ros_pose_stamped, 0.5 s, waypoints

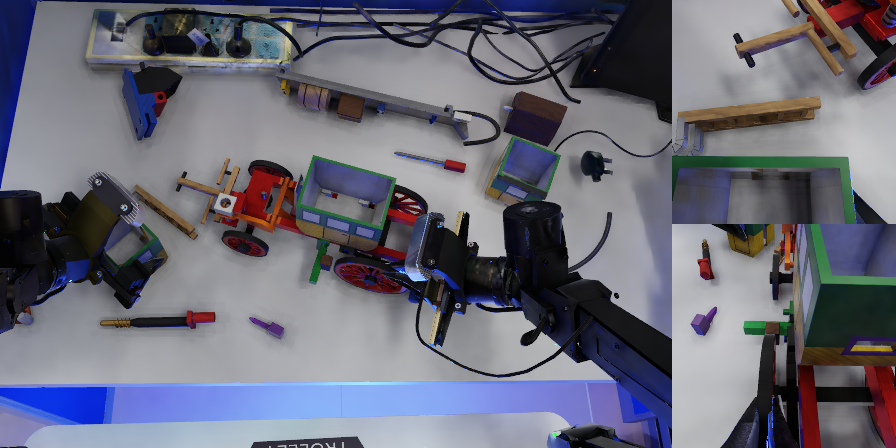R 246 -116 89, 26 83 -49, 95 -30 0, 8. L 309 215 44, 49 -51 -71, -72 -70 1, 86. Camera -4 10 856, 38 -7 -92, -4 -100 6
right_pose: {position: {x: 0.2456, y: -0.1161, z: 0.0888}, orientation: {x: -0.697, y: -0.510, z: -0.406, w: 0.298}}
right_gripper: {position: 0.0079}
left_pose: {position: {x: 0.3087, y: 0.2146, z: 0.0440}, orientation: {x: 0.852, y: -0.359, z: 0.350, w: 0.151}}
left_gripper: {position: 0.0856}

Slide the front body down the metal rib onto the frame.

right_pose: {position: {x: 0.2461, y: -0.1164, z: 0.0890}, orientation: {x: -0.698, y: -0.511, z: -0.405, w: 0.296}}
right_gripper: {position: 0.0000}
left_pose: {position: {x: 0.3101, y: 0.2135, z: 0.0436}, orientation: {x: 0.850, y: -0.360, z: 0.353, w: 0.151}}
left_gripper: {position: 0.0453}
